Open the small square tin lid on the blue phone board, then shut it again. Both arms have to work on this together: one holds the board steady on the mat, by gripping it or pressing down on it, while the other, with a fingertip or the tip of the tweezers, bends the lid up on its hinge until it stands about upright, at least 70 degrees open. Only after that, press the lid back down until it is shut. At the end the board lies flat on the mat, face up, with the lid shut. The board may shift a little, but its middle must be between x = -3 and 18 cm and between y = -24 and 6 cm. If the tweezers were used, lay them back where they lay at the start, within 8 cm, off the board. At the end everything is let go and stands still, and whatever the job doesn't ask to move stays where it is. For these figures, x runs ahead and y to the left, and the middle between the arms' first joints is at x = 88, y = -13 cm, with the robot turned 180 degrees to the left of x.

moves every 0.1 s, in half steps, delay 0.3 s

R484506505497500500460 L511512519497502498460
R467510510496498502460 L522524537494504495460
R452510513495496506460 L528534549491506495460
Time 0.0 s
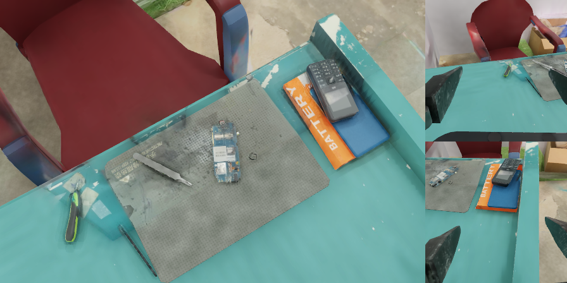C569 R595652292442559555571504571089e715594202 L450619209470530591595498532088e480623053

R449510516494498505460 L528538552491504495460e463354532
R447508520494498505460 L525542552491504495470
R462498513498498506464 L518532532492504497483
R465500513496500505479e476528524 L512530530492502497495e490404545
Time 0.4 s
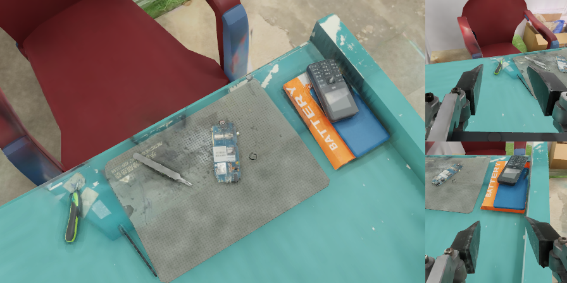C569 R588656294441562552569507572037e712607206 L455623218475535590596496529035e475607057

R459512514495500504494e467528533 L523534546492504494500e487386569
R449514516495498504500 L526540551490506497500
R469508511 L514528531494504498500
R467506510495498504500e476504524 L516524532495504496500
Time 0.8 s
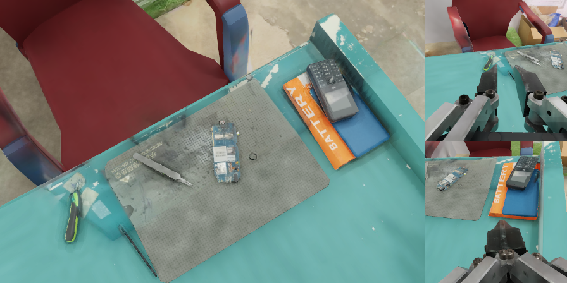C569 R579657297438561549568511572000e706620212 L461629227479540589596494526018e471585067

R459512514493498502500e470498532 L523528546495504494500
R451516518493496502500 L530534556492506494500
R469508511 L517522533494504498500
R470508510496498502500 L516520535494502498500
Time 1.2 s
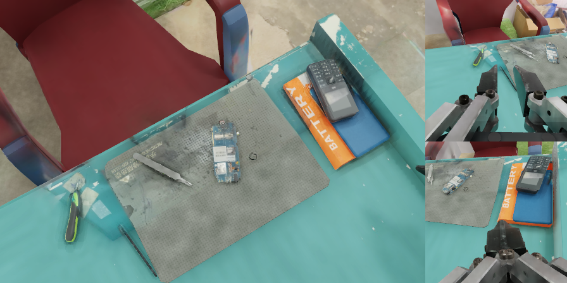C569 R572659299436562546567515573000e700624217 L466636235483545588597491523018e470573080

R459512514495498504500e468496528 L523528548494504495500
R449518514493498502500e462498533 L529532558494506495500
R470510510 L514522534
R468510508496498502500 L516520535495504496500
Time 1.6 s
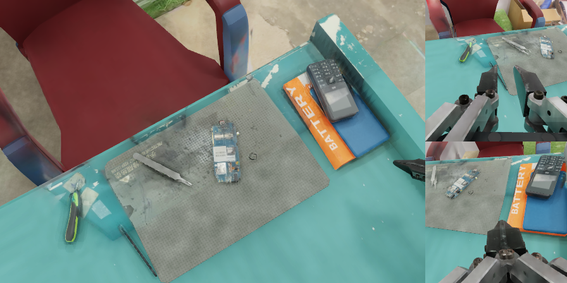C569 R564661301434562542565519573000e694626222 L471642244488550586597489520018e469568093

R459514514495498504500 L523528548495504494500
R451520515493496502500e460490529 L529534558494506495500
R468512508e479472524 L516522535495504496500
R472510514497500500500 L514520534495502496500
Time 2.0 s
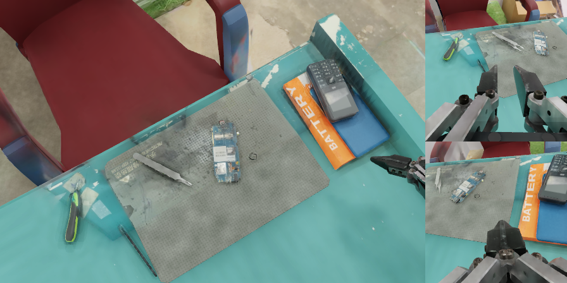C569 R556664304433563540564522573000e688625227 L476647253492553584597486518018e469566106

R461514515494498501500 L522528547494504495500
R451518515493496502500 L532536557492506494500
R470510510e477476520 L513520535
R471512511496500502500e477468520 L515520537497504498500
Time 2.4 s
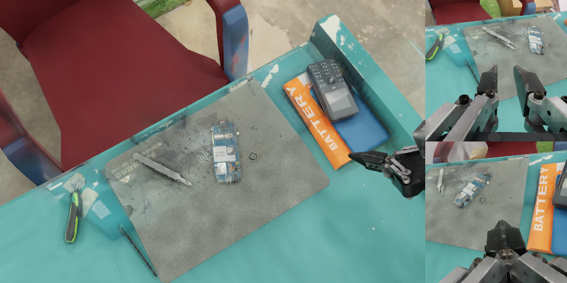C569 R549666306432563536562526574000e682624232 L481653261497557582598484515018e470566117

R465516516494498501500 L523530548494506495500
R452520516493498502500 L529536558492506494500
R470514510 L512518537
R470514510496498502500e472476516 L510520536495502496500
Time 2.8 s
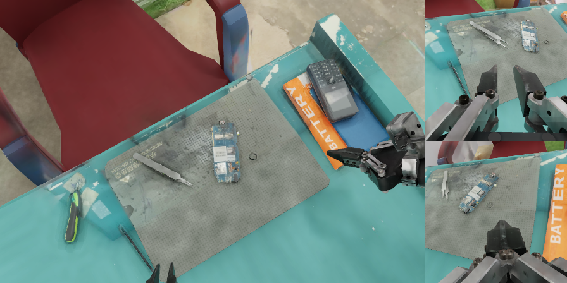C569 R541669308430563533561530574000e675622236 L486660270502561579597481513018e472568129

R462516513494498501500e461472521 L522530547495504494500
R457522517496496499500 L529536558495506494500
R470512510 L513522535495502496500
R473516512496500502500 L509520537495502496500
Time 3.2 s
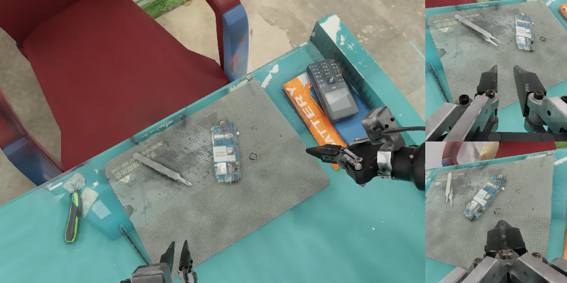C569 R534672310428563529560533573000e668621239 L491665279506564576597478510018e475572139

R462518513493498502500e455482516 L518528549494504495500
R455524513493498502500e447478517 L524536554494504495500
R475516516 L512520537
R481514511498498499500 L505516529498502496500
